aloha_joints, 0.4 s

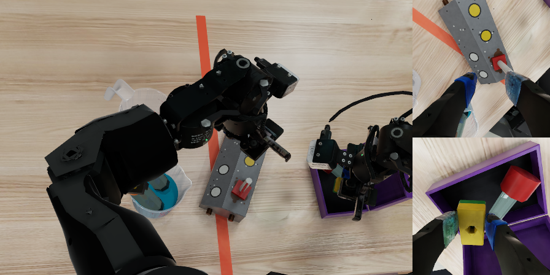R joints 33 48 -65 80 36 32 -59, 242 -219 50, 0 -4 -100, 94 -35 2, 26. L joints -55 -18 71 79 -66 6 75, 289 -17 147, 0 -29 -96, -75 -64 19, 30. Camera 1 202 865, 37 -20 -91, -8 -98 18
[-0.959, -0.313, 1.247, 1.384, -1.148, 0.103, 1.306, 0.33, 0.572, 0.833, -1.138, 1.397, 0.630, 0.552, -1.030, 0.28]

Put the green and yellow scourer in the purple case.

[-0.959, -0.313, 1.247, 1.384, -1.148, 0.103, 1.306, 0.33, 0.561, 0.797, -1.158, 1.306, 0.585, 0.566, -0.964, 0.00]
